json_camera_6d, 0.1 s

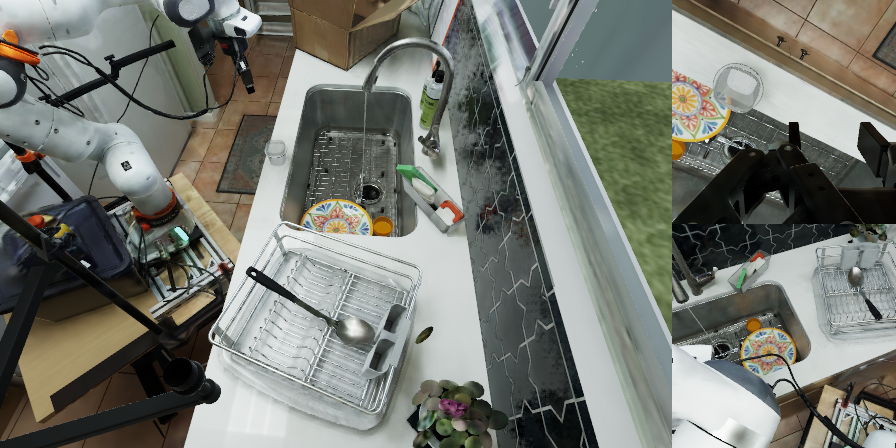R -260 -412 1039, 9 52 85, -40 -76 51, 48. Camera 849, -1 -57 -82
{"arm": {"position": [-0.260, -0.412, 1.039], "rotation": [-0.912, 0.386, -0.142, -0.401, -0.762, 0.508], "gripper": 0.048}}

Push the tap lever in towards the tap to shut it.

{"arm": {"position": [-0.185, -0.388, 1.025], "rotation": [-0.912, 0.403, -0.081, -0.386, -0.773, 0.503], "gripper": 0.048}}
